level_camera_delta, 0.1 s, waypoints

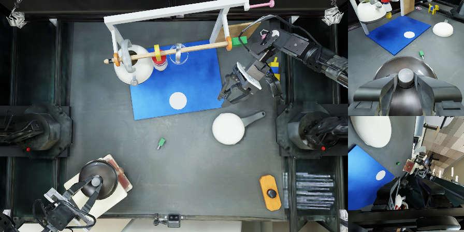R 138 691 87, -53 49 -69, -4 -83 -56, 42. L -238 691 -155, 55 51 67, 76 2 -65, 24. Camera 870, -1 100 6, 100 1 0

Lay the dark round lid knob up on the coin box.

R488503485511485501501 L473509459500508499488
